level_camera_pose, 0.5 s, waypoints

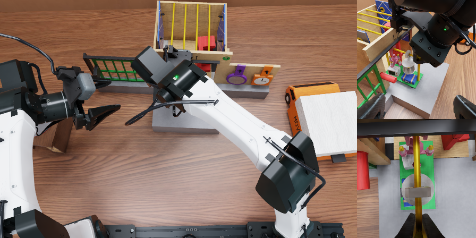R -6 728 338, 5 89 45, 100 -1 -8, 7. L -157 627 275, 86 34 37, 40 -1 -92, 60. Camera 893, 0 94 33, 100 0 0
R498682335505589545600499492007 L461657319586534537540499408060

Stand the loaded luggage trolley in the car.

R498684339504590544600499492000
